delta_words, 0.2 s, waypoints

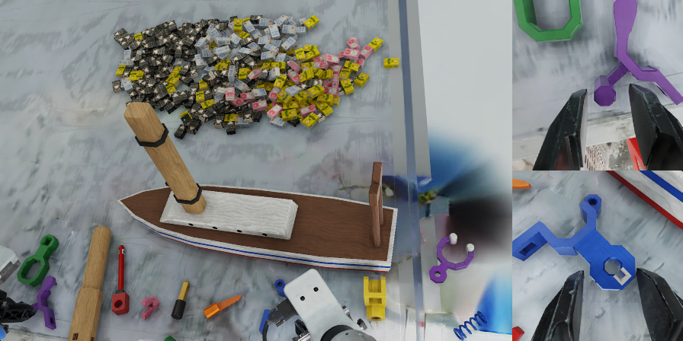R -75 714 245, -36 70 61, 86 1 51, 36. L -527 703 281, 13 95 28, 91 0 -41, 27. Camera 717, -17 81 56, 98 21 0

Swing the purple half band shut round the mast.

R right 0 close 36 L right 0 open 1
